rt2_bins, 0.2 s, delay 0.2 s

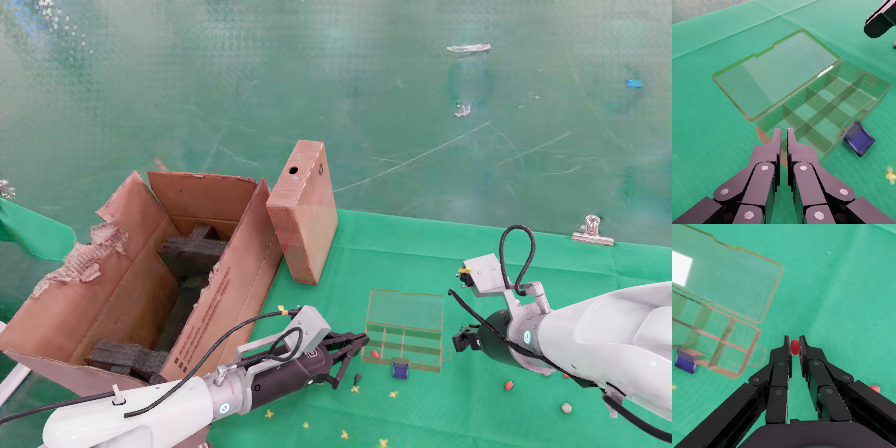R 571 -41 57, 43 22 -87, 44 -90 -1, 8. L 532 140 40, 64 -57 -52, -67 -75 0, 4. Camera 227 28 725, 62 24 -75, 22 -97 -12

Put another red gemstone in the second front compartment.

0 119 151 128 133 120 139 255 128 128 128 128 128 128 246
